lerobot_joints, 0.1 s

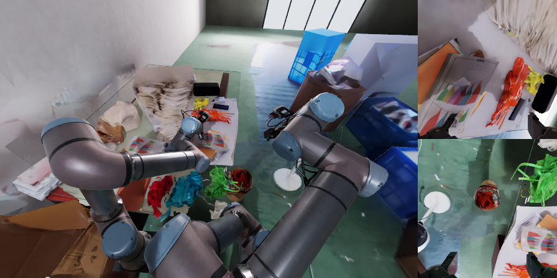R joints 44 -127 112 -95 -70 -42, 374 -339 421, 48 1 -88, -1 100 0, 88. L joints 46 -80 116 -164 -64 35, 619 29 241, 71 -8 -70, 67 39 63, 88. Camera -129 -55 923, 69 3 -72, 5 -100 1
{"right_j1.pos": 44.3, "right_j2.pos": -127.0, "right_j3.pos": 111.5, "right_j4.pos": -94.7, "right_j5.pos": -69.7, "right_j6.pos": -42.1, "right_grip.pos": 100, "left_j1.pos": 46.2, "left_j2.pos": -79.8, "left_j3.pos": 115.7, "left_j4.pos": -164.5, "left_j5.pos": -63.9, "left_j6.pos": 34.7, "left_grip.pos": 100}

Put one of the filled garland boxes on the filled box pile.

{"right_j1.pos": 44.3, "right_j2.pos": -127.0, "right_j3.pos": 111.5, "right_j4.pos": -94.7, "right_j5.pos": -69.7, "right_j6.pos": -42.1, "right_grip.pos": 100, "left_j1.pos": 38.6, "left_j2.pos": -65.8, "left_j3.pos": 116.7, "left_j4.pos": -183.3, "left_j5.pos": -58.8, "left_j6.pos": 49.8, "left_grip.pos": 100}
